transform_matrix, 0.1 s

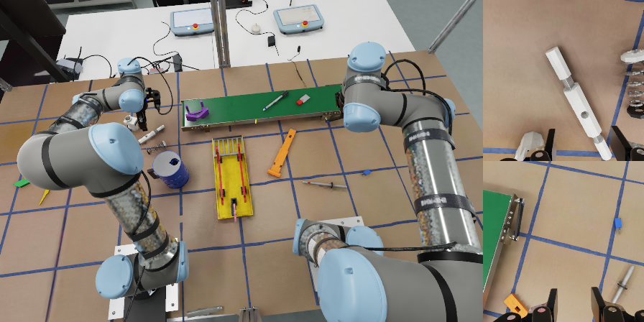R 406 -413 304, 7 -24 -97, -97 -26 -1, 35. L 629 380 90, -12 17 -98, -98 -18 9, 53. Camera -36 -11 1019, 42 -3 -91, -11 -99 -2
right matrix: 0.248 -0.966 0.072 0.406 -0.936 -0.258 -0.240 -0.413 0.250 -0.008 -0.968 0.304; gripper: 0.035
left matrix: 0.160 -0.980 -0.121 0.629 -0.970 -0.179 0.167 0.380 -0.185 0.091 -0.979 0.090; gripper: 0.053

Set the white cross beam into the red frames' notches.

right matrix: 0.247 -0.966 0.071 0.406 -0.936 -0.257 -0.240 -0.413 0.250 -0.007 -0.968 0.304; gripper: 0.034
left matrix: 0.402 -0.906 -0.134 0.627 -0.885 -0.422 0.197 0.374 -0.235 0.039 -0.971 0.080; gripper: 0.054
